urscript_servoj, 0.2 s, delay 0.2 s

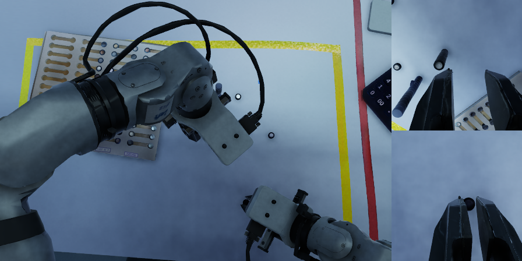R joints -16 -70 54 -38 41 23 1, 161 -70 37, 31 63 -71, 90 -44 -1, 9. L joints -108 33 -109 14 -33 3 -62, 269 5 97, -18 -14 -97, -67 74 1, 25. Camera 155 -1 689, 19 3 -98, 3 -100 -3
servoj([-0.2773, -1.2136, 0.9479, -0.6643, 0.7126, 0.3984, 0.0111]) # right
rq_move(225) # right
servoj([-1.8792, 0.5756, -1.9042, 0.2444, -0.5752, 0.0566, -1.0742]) # left
rq_move(174) # left

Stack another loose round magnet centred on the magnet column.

servoj([-0.3613, -1.1924, 0.8941, -0.6467, 0.7932, 0.4391, 0.0365]) # right
rq_move(255) # right
servoj([-1.8488, 0.6795, -1.8732, 0.1726, -0.6887, 0.1450, -1.0240]) # left
rq_move(175) # left
